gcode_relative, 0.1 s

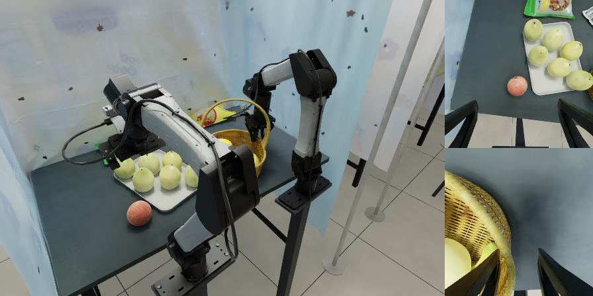R 278 -287 73, 3 3 -100, -20 -98 -4, 45. L 239 242 260, 54 2 -84, 4 -100 0, 97. Camera -384 459 719, 62 -53 -58, -65 -76 -1

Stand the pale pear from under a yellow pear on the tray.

T1 G91 G1 X0.0 Y0.0 Z0.0 A0.0 B-0.2 C-0.1 S45.6
T2 G91 G1 X0.0 Y0.0 Z0.0 A0.0 B0.0 C0.0 S96.7
